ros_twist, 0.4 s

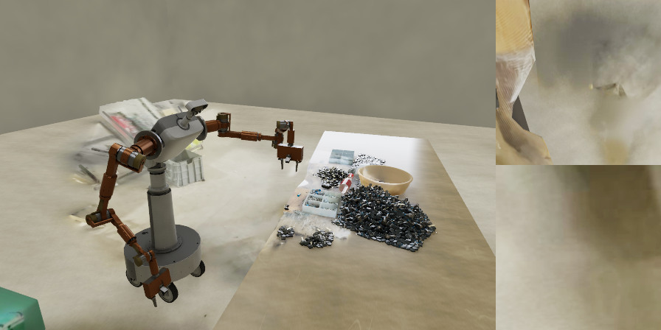R 412 -441 -475, 16 -1 -99, 1 -100 1, 84. L 816 340 122, 0 0 -100, -100 -7 0, 84. Base. Camera 1545 -1446 844, -47 81 -34, 87 50 0

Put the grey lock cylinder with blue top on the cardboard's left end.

right_twist: {linear: {x: 0.000, y: 0.000, z: 0.000}, angular: {x: 0.00, y: 0.00, z: 0.00}}
right_gripper: {position: 0.084}
left_twist: {linear: {x: 0.000, y: 0.000, z: 0.000}, angular: {x: 0.00, y: 0.00, z: 0.00}}
left_gripper: {position: 0.084}
cmd_vel: {linear: {x: 0.049, y: -0.001}, angular: {z: -0.102}}
